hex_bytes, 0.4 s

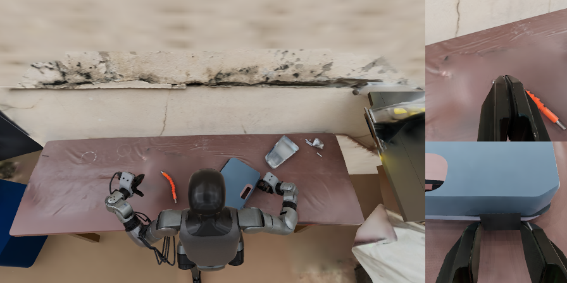R 265 1108 419, -63 65 42, 55 1 83, 31. L -294 952 393, 44 38 82, 88 -2 -47, 0. Camera 1139, 2 86 52, 100 -2 0

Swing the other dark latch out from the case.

80780B7C07ED46280BFFF800800800800800800FFF
